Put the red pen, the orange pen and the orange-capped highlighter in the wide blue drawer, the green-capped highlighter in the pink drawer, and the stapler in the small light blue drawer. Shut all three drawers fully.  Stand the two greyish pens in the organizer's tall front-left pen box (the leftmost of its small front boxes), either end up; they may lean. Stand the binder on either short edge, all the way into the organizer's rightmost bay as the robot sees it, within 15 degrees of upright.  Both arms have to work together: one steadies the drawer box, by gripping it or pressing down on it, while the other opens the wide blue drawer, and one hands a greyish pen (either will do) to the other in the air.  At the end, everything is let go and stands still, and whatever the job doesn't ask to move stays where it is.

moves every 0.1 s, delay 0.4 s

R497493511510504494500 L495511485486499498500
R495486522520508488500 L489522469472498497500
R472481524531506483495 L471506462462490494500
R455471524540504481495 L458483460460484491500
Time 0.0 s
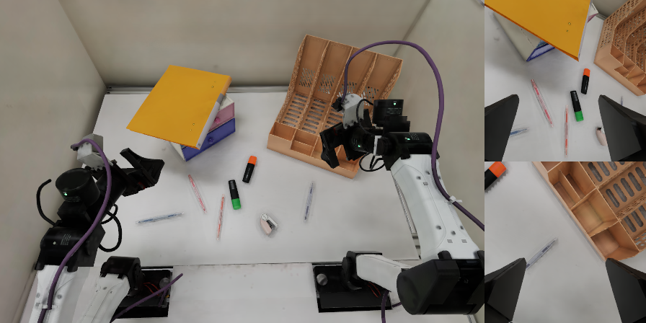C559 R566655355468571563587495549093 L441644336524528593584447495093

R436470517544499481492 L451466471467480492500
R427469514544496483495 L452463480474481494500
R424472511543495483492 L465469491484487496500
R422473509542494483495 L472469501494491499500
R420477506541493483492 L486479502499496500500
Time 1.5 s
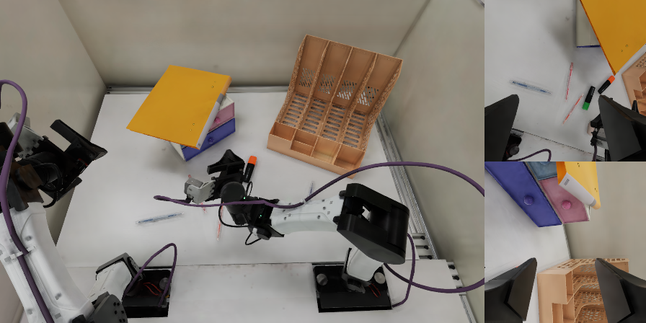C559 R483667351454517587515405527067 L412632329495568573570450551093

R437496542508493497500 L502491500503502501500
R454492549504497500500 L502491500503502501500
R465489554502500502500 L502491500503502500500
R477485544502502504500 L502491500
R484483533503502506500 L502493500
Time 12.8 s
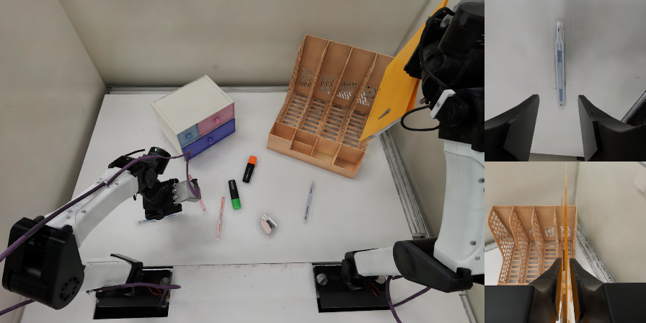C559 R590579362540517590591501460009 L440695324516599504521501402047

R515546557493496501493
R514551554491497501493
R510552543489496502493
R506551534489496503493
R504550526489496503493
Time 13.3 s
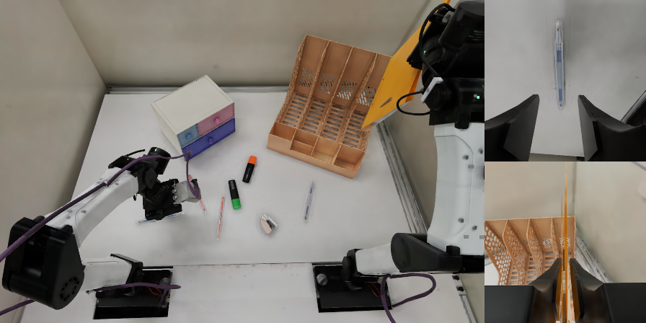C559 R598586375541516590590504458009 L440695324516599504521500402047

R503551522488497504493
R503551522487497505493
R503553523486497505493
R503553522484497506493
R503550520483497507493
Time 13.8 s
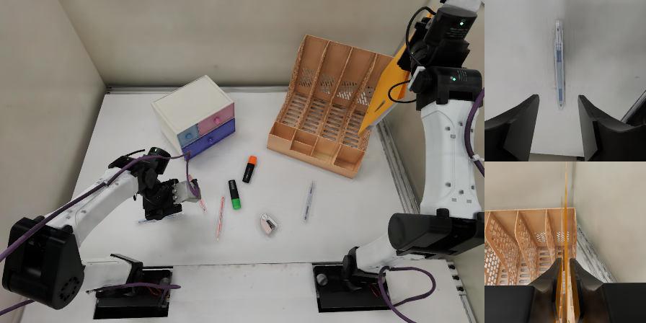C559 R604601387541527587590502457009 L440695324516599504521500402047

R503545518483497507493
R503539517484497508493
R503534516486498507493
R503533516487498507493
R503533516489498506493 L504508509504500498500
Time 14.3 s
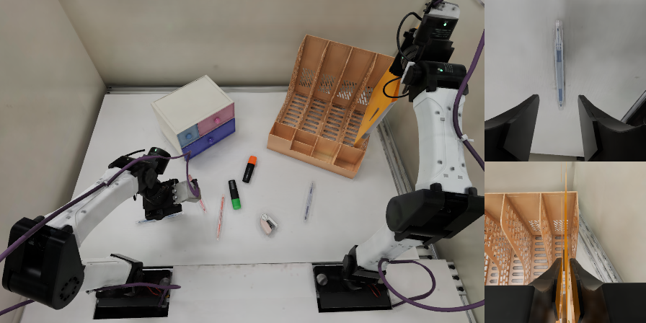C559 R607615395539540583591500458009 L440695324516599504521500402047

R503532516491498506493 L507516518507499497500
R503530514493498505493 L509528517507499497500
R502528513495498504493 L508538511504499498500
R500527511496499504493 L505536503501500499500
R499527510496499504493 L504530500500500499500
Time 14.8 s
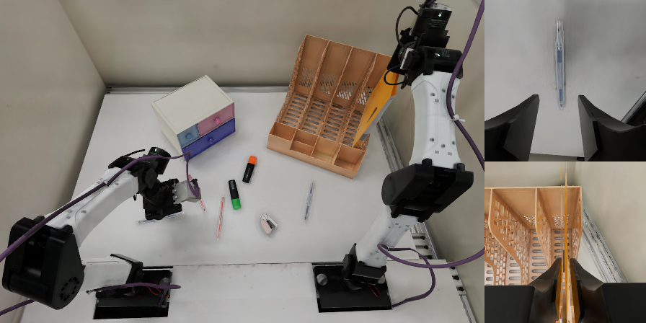C559 R610623403537550579591499458009 L440695325517598505521502402047

R499532509495499504493 L503522497499500500500
R500538509493499504493 L501518493498500500500
R499535508493498504540 L501513493498500500460
R499530506494498504540 L501509494499500500460
R498525503495498503540 L501506498500500500465
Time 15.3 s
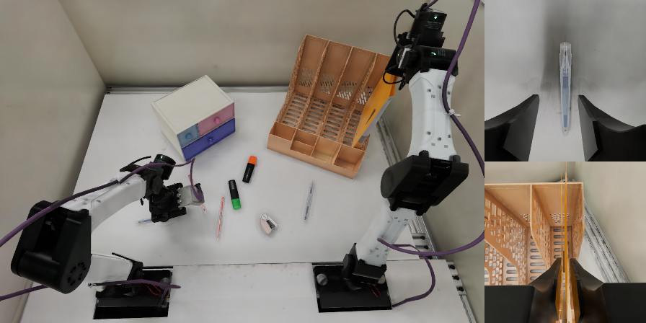C559 R612628406536553577591500458009 L441706326517598506521502402047

R496528499493498504516 L501506499500500500490
R495531497491498504512 L501506499500501500491
R495533495490498504506 L501506499500501500491
R495533494489498504500 L501506499
R494533494489498504500 L501506499
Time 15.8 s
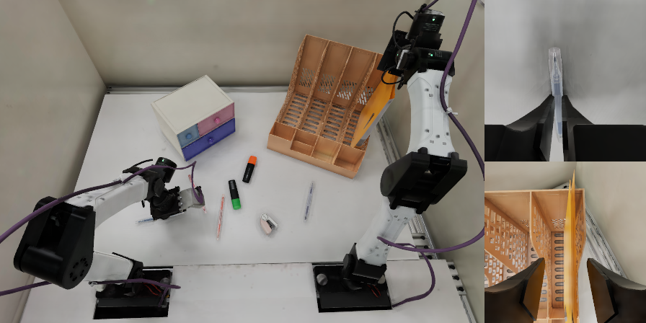C559 R613629409536551578590501457052 L441709325517599504521500402010

R494533494489498504500 L501506499
R491528485490499504500 L497494486495498502491
R487524476490500504500 L493482473489496504491
R479517457492500504500 L502460482491488504491
R472502442495501503500 L513439495495480503491
R466499425498502501500 L541438524503472501491
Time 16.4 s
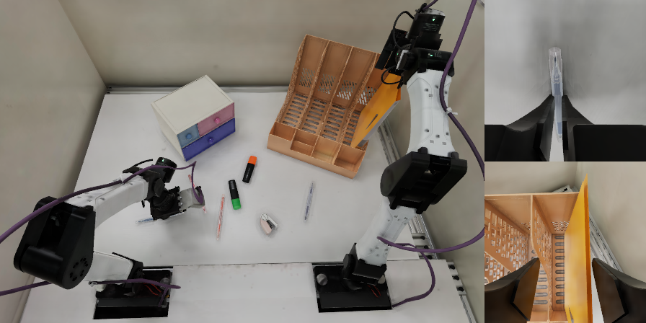C559 R613629409536550578590501457060 L441709325516599504521500402010

R462500419500502500500 L561450539506466499491
R462513416499502499500 L568468535501465501491
R466522418497502497500 L568479531497465503491
R464526430498497489500 L565480530497467504491
R460527439500492482500 L564476530499469503491
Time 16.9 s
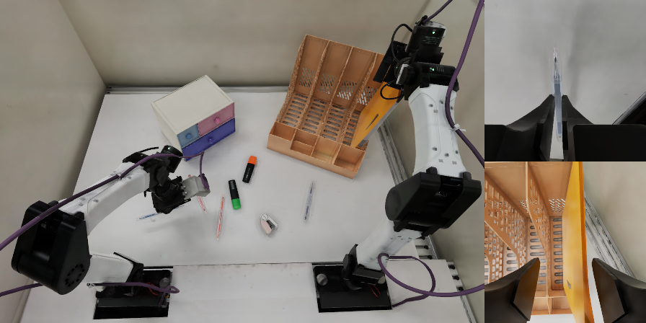C559 R607629393537551577590502456060 L448694327515599504535499406010

R449531455502483472500 L557477528500474502491
R443533467503476464500 L549478525501479502491
R438540475502472459500 L536482521502487501491
R436544478501471457500 L528485518503493500491
R435546479502471456500 L513488510502496500491
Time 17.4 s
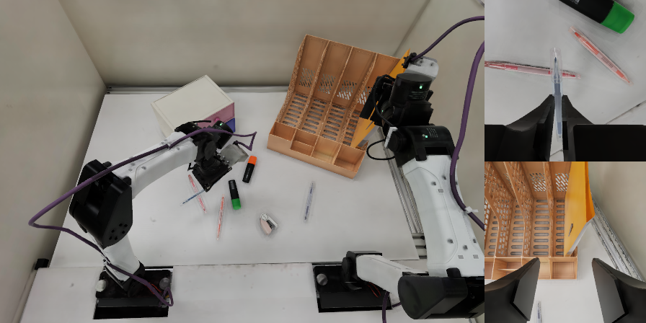C559 R590627364536538585592497462060 L478688342513599508562499422010

R434546478503470456500 L504489505501497500491
R432546477505469456495 L499490501
R430545476506468456495 L498490500
R428547474508467455495 L499490501
R426549474509466454500 L499490502
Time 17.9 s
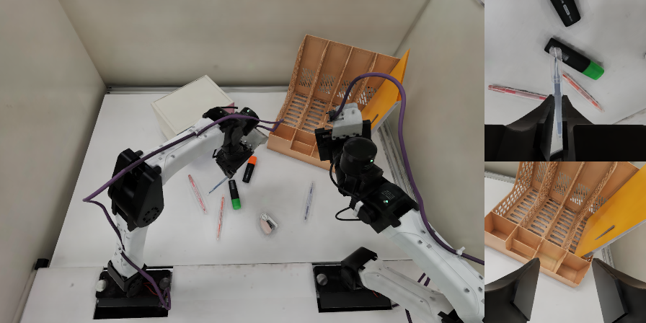C559 R561636352508516598592461499060 L493685350513598512570499429010

R426553472510464453500 L499490502
R425557471510463451500 L499490502
R425560468510461451500 L499490502
R426561465511459451500 L499490502
R428559466511460456500 L499490502
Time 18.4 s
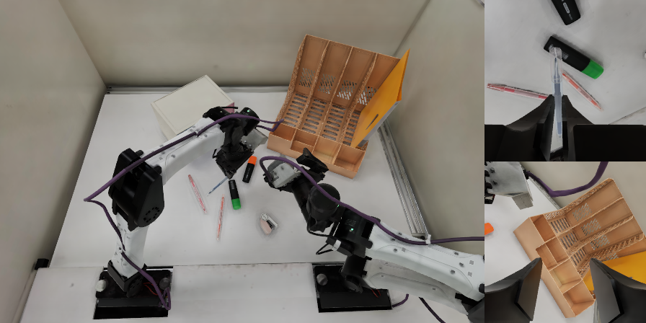C559 R532647342470508595561425525055 L492685349513599511571499430010

R429559466510461459500 L500490502
R440555482506471469500 L499491502
R448546496503481480500 L499494502
R466539506499490487500 L498496501
R482538510497497489500 L498496501
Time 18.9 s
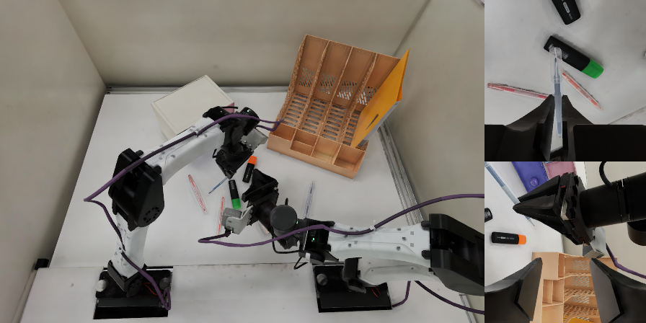C559 R503664333439521577503404529055 L492684349513599511571499430010

R495530506497498490500 L498496501
R500524501497498491500 L499496501
R501522497497497492500 L499496501
R502521496497497492500 L500496501
R502521496497497492495 L500497501
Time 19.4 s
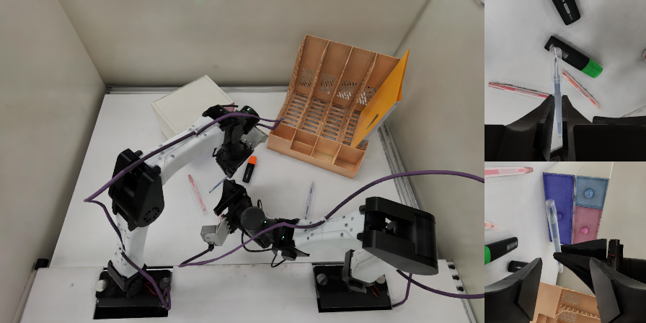C559 R488677333432530567481405524055 L492684350513598512571499430010

R502522496497497491495 L500497501
R502522496497497491500 L500497501
R502522496497497491500 L500497501
R502523496497497491500 L500497501
R502523496497497491500 L500497501
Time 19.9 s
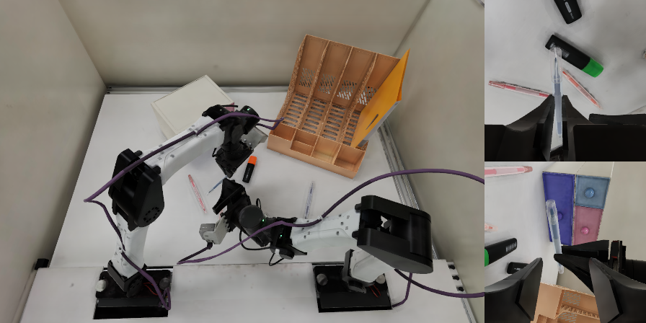C559 R487677334433530567481405524052 L492683350512599512572499430010

R503522496497497492500 L500497501
R503520496497498492500 L500497501
R504520496497498492500 L500497501
R504520496497498492500 L500497501
R504520496497498492500 L500497500
R504520496497498492500
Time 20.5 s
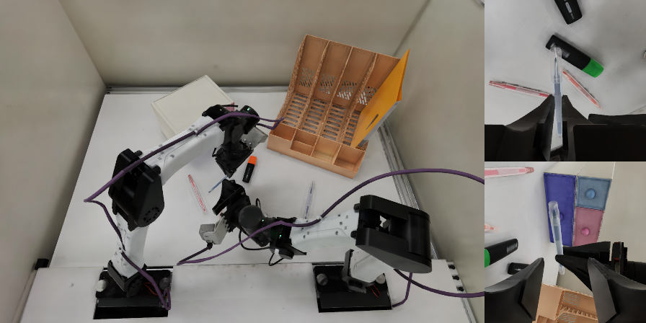C559 R487677334432531567481405524051 L492683350512599512572500430010

R504520496497498492500
R504520496497498492500
R504520496497498492500
R504519497497498493500
R504516497498499494500
R504512498499499496500
R503508499499500497500
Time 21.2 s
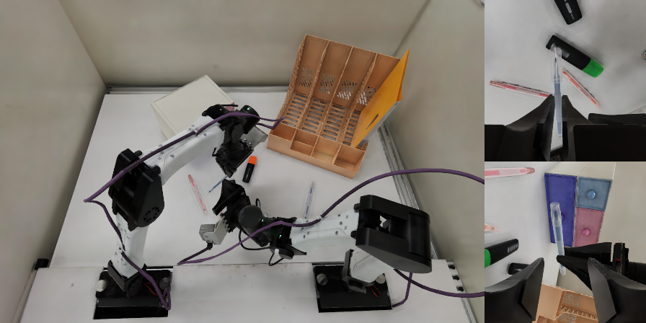C559 R487678334432532567480405524051 L492683350512598512572500430010

R503507499
R503507499
R503506499
R503506499
R503505499
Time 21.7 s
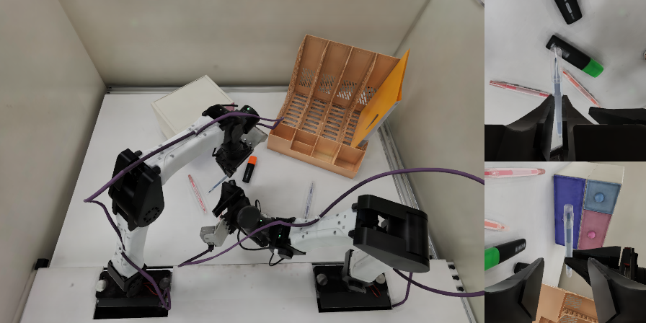C559 R487680333433535565476406526051 L492683350512598512572500430010

R502505499
R502505499
R502504499
R502504499
R502503499
R502503499
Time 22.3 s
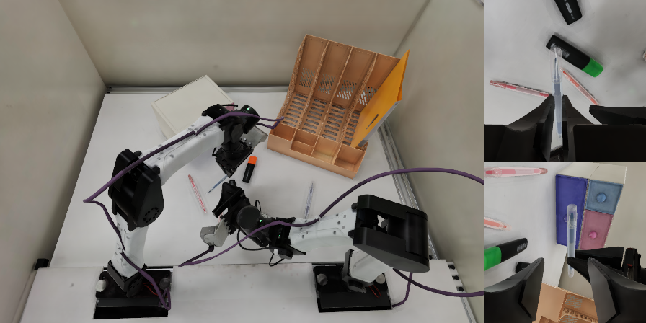C559 R487681333433536565475407526051 L492683350513598513572500431010

R502503499
R502503499
R502503499
R502503499
R502503499
R502503499
R497502503499499498500
R493501507499498497500
R485500515500498499500
R477495521
R476496521501500502500
R479497519
R485495512501500503460
R490492507502500503460
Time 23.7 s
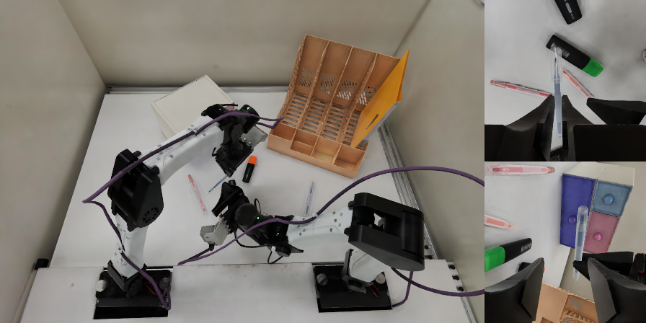C559 R486684335434540564471408528051 L492682350513598513572500431010

R492490504502500504461
R498503499499499499488
R499503499499499499491
R499503499499499499491
R499503499499499499491
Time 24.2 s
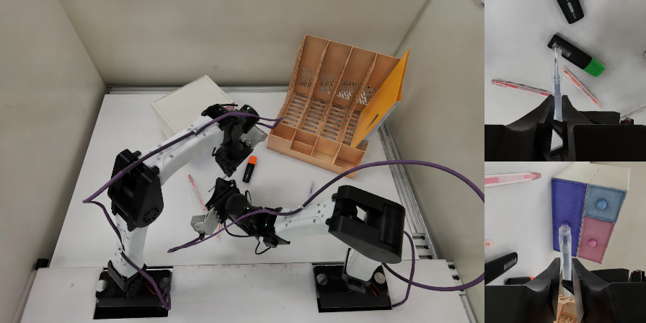C559 R481683341434537566474407526012 L492682350512598513572501431010

R499503499 L501501500500500500531
R499503499 L501501500500500500531
R499503499 L501501500500500500527
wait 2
R498498501
R499497501
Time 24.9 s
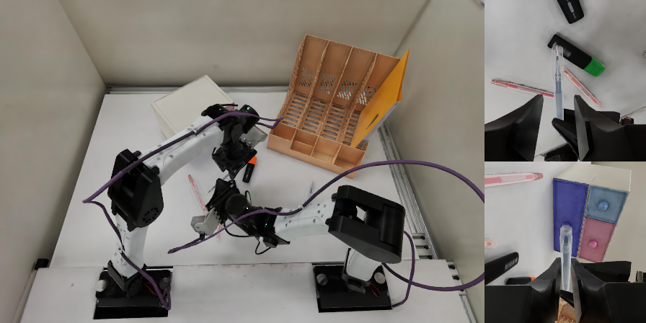C559 R481683341434538565473407526010 L492682350512598513572501431039

R499497501 L495492494497500502500
R499496501 L489483487494500505500
R513496497498508506491 L490470488495500504500
R528495493496516510491 L494461492496500503500
R552496481490522517491 L500467499499500500500
R570490473486526523491 L505476505501500498500
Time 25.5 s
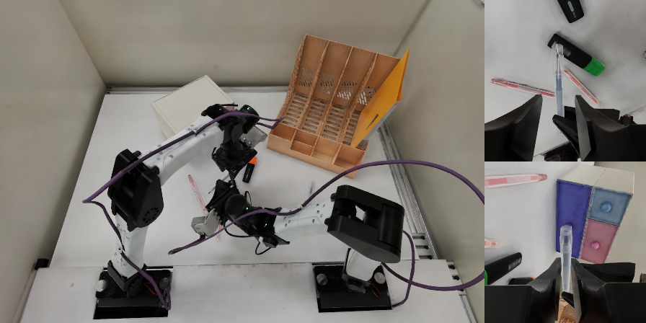C559 R481684340434539564472408527010 L491682349511599512572501431040

R576479481481528531491 L503495502
R576473495477530536491 L501506500497500502500
R571470512475530540491 L509511512506486497500
R570473521474530541491 L518512525516472491500
R559469533476527545491 L519517524523456487500
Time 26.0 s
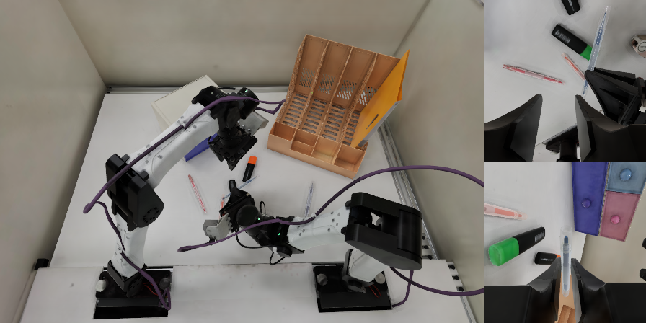C559 R495686335441540570486409540010 L492666350514598516572501431040

R546465540478524549491 L517513519530447484500
R534462554481524550491 L511509509533443483500
R522452565485524553491 L507508505534442483500
R512447573489523552491 L505514502532445484500
R509449577492523550491 L503520500530448486500
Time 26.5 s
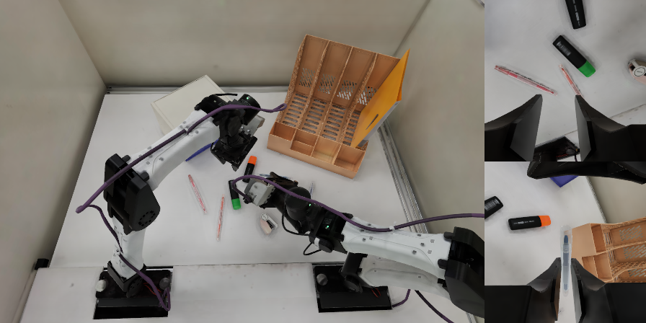C559 R522669343452528583550430552010 L493673351511596526586504450040

R505454581496520544491 L504530497524460490500
R503455583500518538491 L504535495519471494500
R498468575504511525491 L500534497511485499500
R494479567506506513491 L494535498504495505500
R493490547506502506491 L493528501501499506500
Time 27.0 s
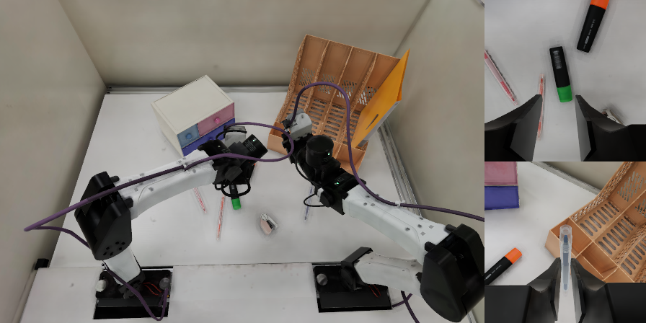C559 R535657371473524593592479532010 L495680344497582557600499506040

R493494534505501502491 L493520503501500506500
R496487519505500502491 L495513504502500505500
R498479512507500503491 L495510504502500505500
R499475508508500503491 L495510504502500505500
R500477506507501503491 L494511503501500505500
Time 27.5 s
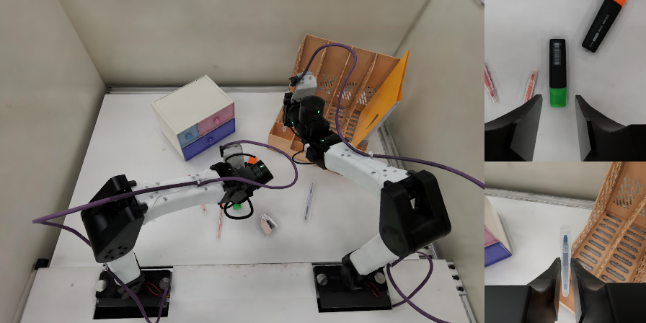C559 R535656397482523596598499519010 L495690340491578562598496520040

R500478506507501503491 L494511503501500505500
R500478506506501503491 L494511503501500505500
R499478505506500503491 L494511503501500505500
R499478505506500503491 L494511503501500505500
R500480505506500502491 L494510503501500505500
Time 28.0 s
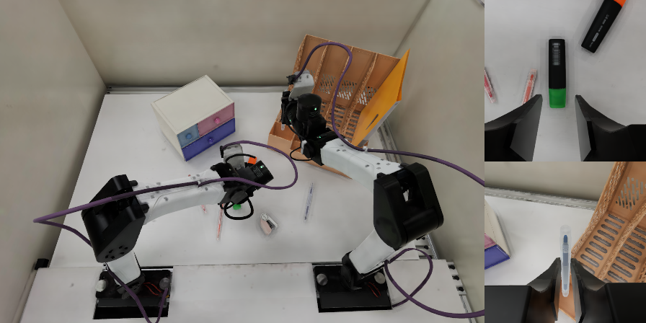C559 R535657399482523596598499519010 L495690340491578562598495520040

R500480505506501502491 L495507503501500504500
R500480505506501502491 L497502503502500503500
R500480505506501502491 L498499503
R500480505506501502491 L498499502
R499480505506500502491 L498500502
R500481505506500502491 L498500501
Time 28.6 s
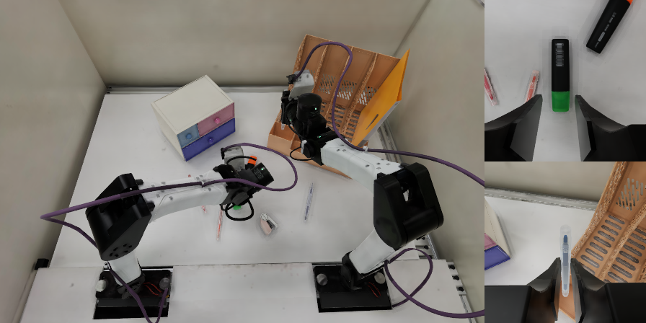C559 R535657399482523596598500519010 L494693341489578562598499519040

R500483504505500502491 L498500501
R500484504505500502491 L498500501
R501484504505501502491 L498500501
R500484503505501502491 L498500501
R500484503505501502491 L498500501
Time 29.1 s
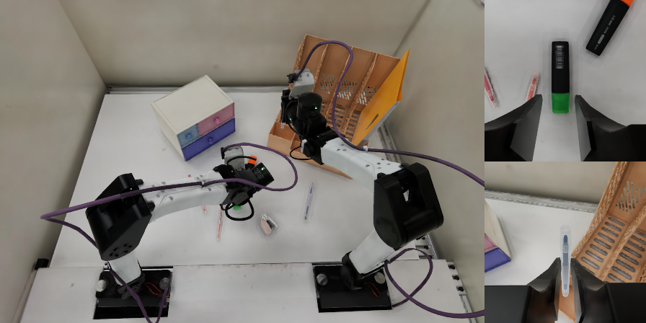C559 R535656400482522596598500519010 L494693341489577563598499520040

R500484503505500502491 L498500501
R500485503505500502491 L498500501
R500485503505500502491
R500485503505501502491
R500485503504501502491
R500486503504501502491
R500486503504500502491
R500486503504500502491
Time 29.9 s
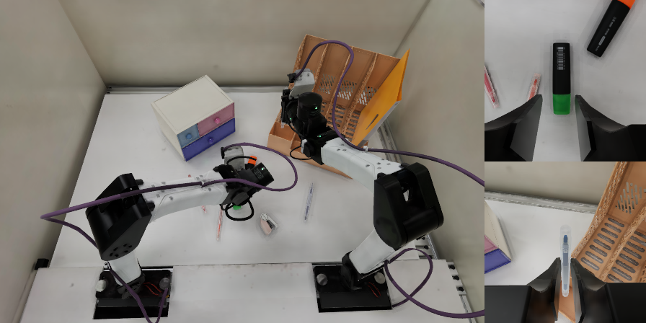C559 R535655400482521596598500519010 L494693341488576563598499519040

R500486503504500502491
R500486503504501502491
R501486503504501502491
R500487503504501501491
R500488502504500501491
R500488502504500501491
R500488502504500501491
R500489502503500501491
R501489502503500501491
R501490502503500501491
R501491501
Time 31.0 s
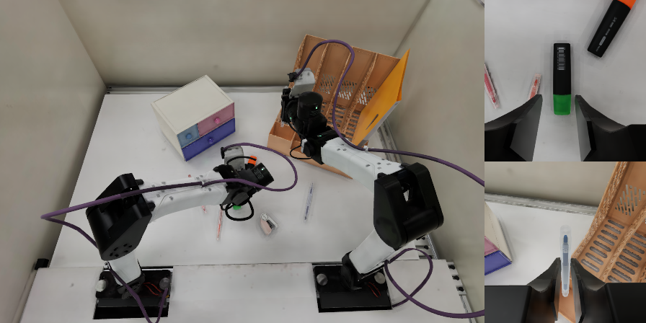C559 R535654400481520596598500519010 L494693341488576564598500519040

R500491501
R500492501
R500492501
R499490502507500503491 L500501499
R498488502511501504491 L500501499499500499500
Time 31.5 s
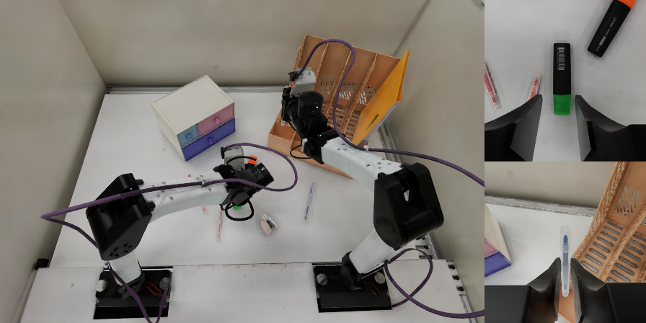C559 R535654401482520596598500519010 L494693341488576564598500519040

R498501501511501504491
R500521498508501503491
R500540495503500501491 L509507503501500496500
R500548494 L516515507503500493500
R500549493 L515528506502500494500
R500547493500500500491 L512536505501500496500
R500546491498500499491 L505532500499500499500
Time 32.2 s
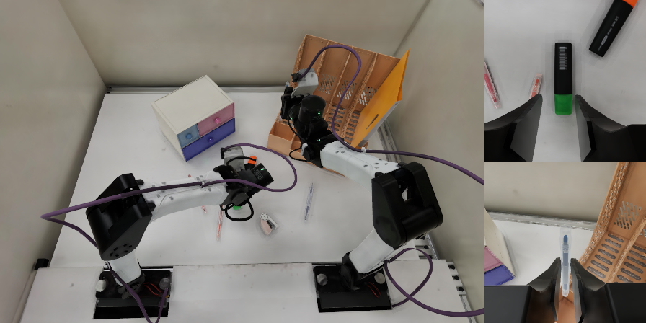C559 R534652401481509598598503519010 L494693341487576563598500519040

R500546490495500497491 L500525498498500501500
R500532491496500498526 L501512498499500500460
R499519492497500498526 L502504499500500498460
R499510493499500499523 L503500500500500498474
R499509493 L502500499500500498474
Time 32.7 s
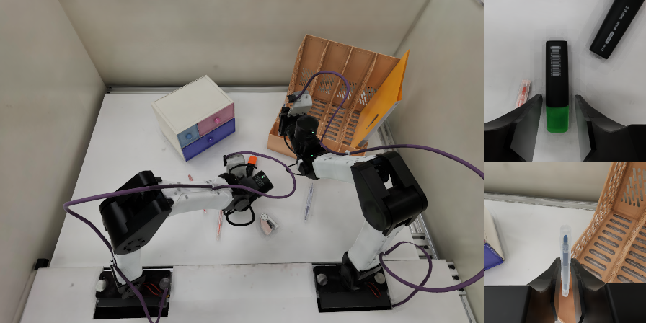C559 R535671400481512597598502519010 L495705342487576563598500519040

R500510493 L502500499499500499474
R500511493 L502500499
R499512493497500498500 L502500499
R504514480494501497500 L496491494497503503490
R508515467491502496500 L489481490494506506490
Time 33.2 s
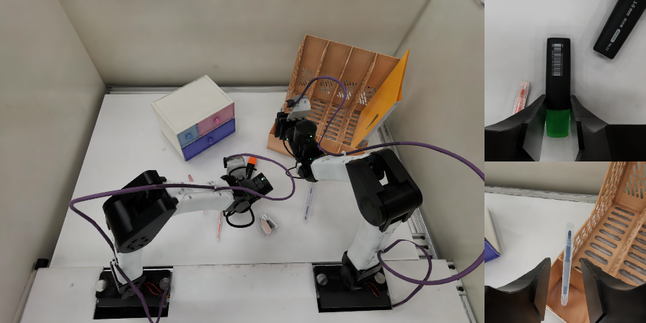C559 R535674400481513597598502519035 L495707342487576563598500520027

R509506447490500495500 L487459493494518507490
R508489434491498496500 L487437496494531507490
R474487446492488496500 L481424504497549504490
R443499463491480496500 L470424510499563503490
R418526483486474493500 L453440505499569504490
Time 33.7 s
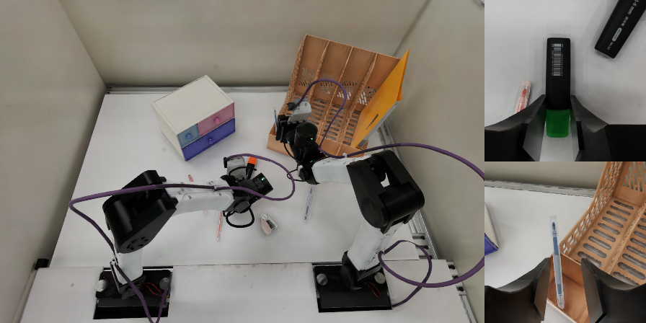C559 R537677396482517597598501518035 L493706341486577562598504517027

R408546494482471491500 L448452499498571504490
R410544500483472491505 L451457497498567502490
R412535502486474492505 L454456496499563500490
R424525509491480493500 L459459499500551499490
R435519516494485495500 L467455505502541496490
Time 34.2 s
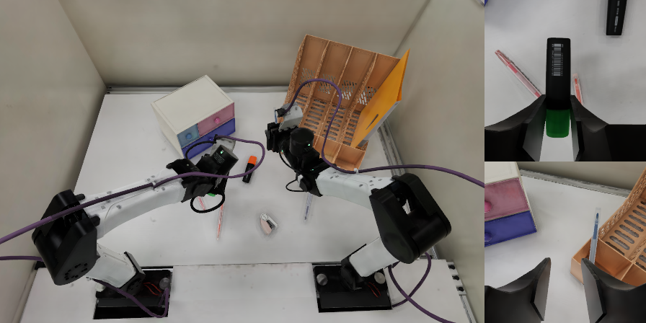C559 R521670383465521591593501536035 L478682344513580559594509467027

R457515518497492496500 L478455513505525495490
R472513518499496497500 L484461518506512495490
R488511508499498497500 L496475511504507495490
R493508501499498497500 L504484505502505495490
R497507496499498496500 L509487500502506495490
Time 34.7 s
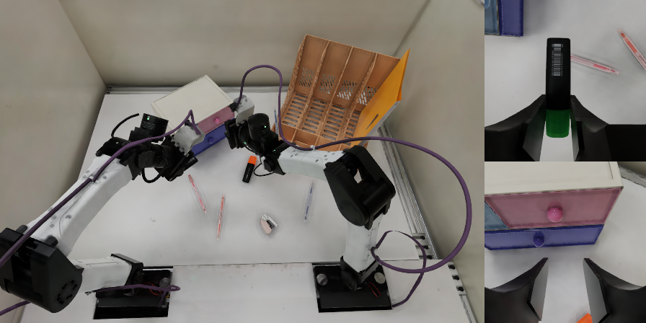C559 R489678390444532577581502558040 L454669349536582544567511426027

R497507496499498497500 L509486501502505494490
R497506496499498497500 L509486501502504494490
R497506496499498497500 L509486502502504494490
R497506496499498497500 L509486502503504494490
R497506496499499497500 L509485503503504494490
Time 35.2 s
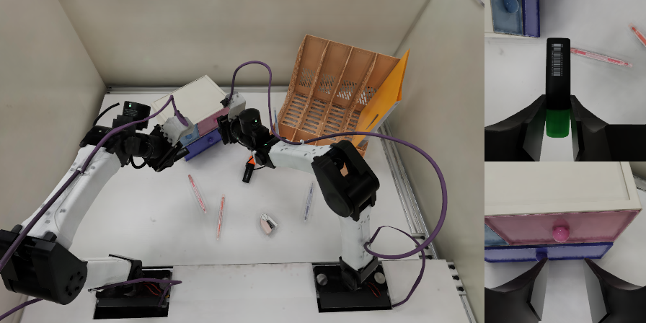C559 R485679394443532576581502559040 L449665352538581544563512423027

R497506496499499497500 L509485503503503495490
R497506496499498497500 L509485503503503495490
R497506496499498497500 L509485503503503495490
R497506496499498497500 L509485503503503495490
R497506496499498497500 L509485503503503495490
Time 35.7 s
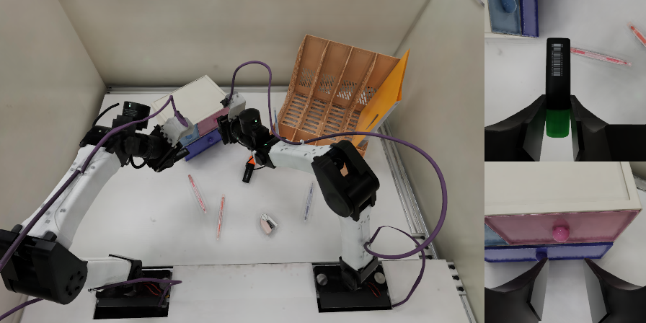C559 R485679394443532576581502559040 L449665352538581544562512423027

R492513499497497495500 L509485503503503495490
R487520502496496493500 L509487503503503495490
R484520508496497494500 L507491501502503496490
R485521510496498495500 L504496499500502497490
R487513510498498497500 L502498499
R487505510 L502498500
R491502505500499499461 L501498500
R494501501500499499461
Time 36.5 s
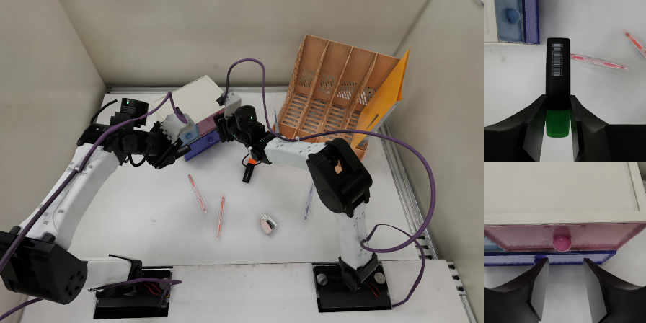C559 R482682398443535575580500560040 L451662352542579545561511422027

R497503497500499499474
R498504498500500499483
R498504498500500499483
R498503498500500499483
R504498491501500500490
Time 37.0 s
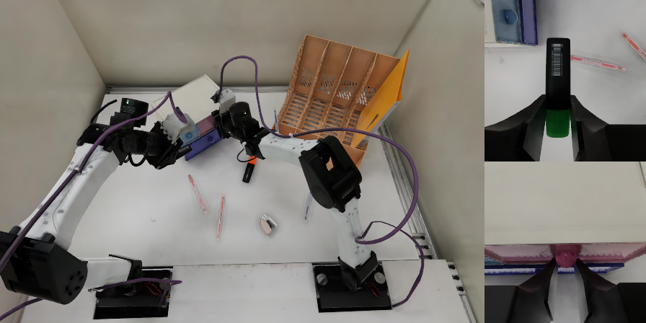C559 R479683401443536574579500561018 L452661352543579544561511421027

R509493483503500501490
R519492471503500501490
R529491460
R534492453
R535492452
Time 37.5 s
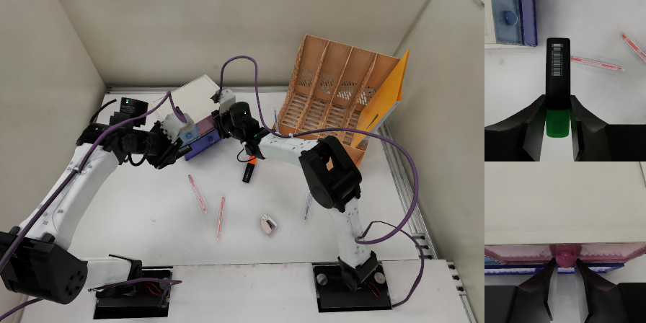C559 R479683401442535574579500561018 L452661352544578544561510421027

R535494452501499500490
R534495452
R528497459500499499490
R523498467
R513498479
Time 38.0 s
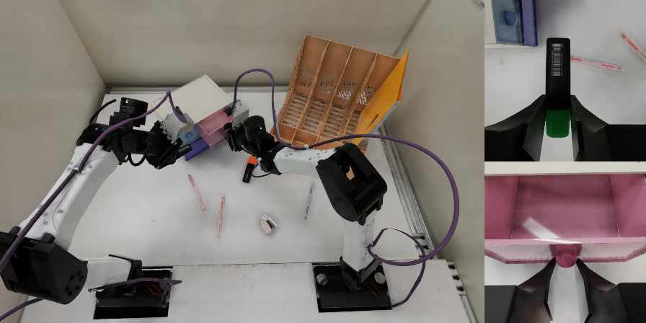C559 R490683387443536574579500561018 L452661352544578544561510421027

R508498487
R504498491501500500523
R503498492501500500523
R503498492501500500521
R503498492
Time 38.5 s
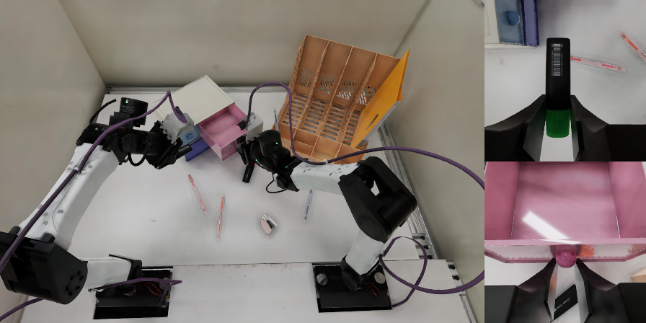C559 R499683375443537573579500561018 L452661352544578544561510421027

R503498492
R502497493
R501495497
R509495490 L504497505499497501490
R518496482502501501500 L509494511497495501490
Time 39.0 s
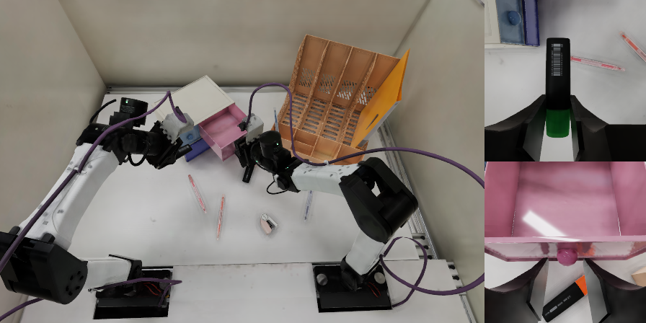C559 R499683374443537573579500562040 L452661352544578544561510421027

R523497476 L523485525497495501490
R522494477 L534481536496495502490
R513494488 L545481546497496502490
R507498496 L548484551497496502490
R502501502 L549494552498496502490
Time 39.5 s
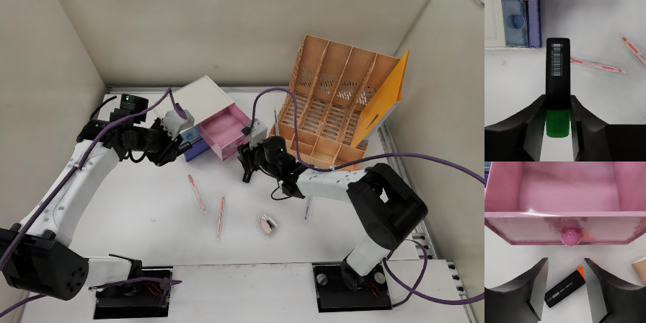C559 R503683369442538573578500562040 L453659355543578544562510422027

R501504502 L549502552498496502490
R501504502 L545509546500497502490
R501504502 L540511542501498501490
R502504502 L525515525
R502504502 L513517513
